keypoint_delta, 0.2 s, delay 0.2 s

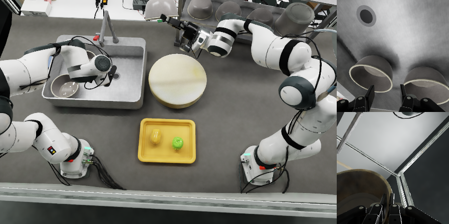R -13 724 738, -90 -35 26, 10 -75 -65, 9. L -425 1024 627, -45 81 36, -34 22 -92, 47. Camera 1220, 1 94 35, 100 -1 0

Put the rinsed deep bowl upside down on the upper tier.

R545480503517480522510499528 L432508537546523473529530471
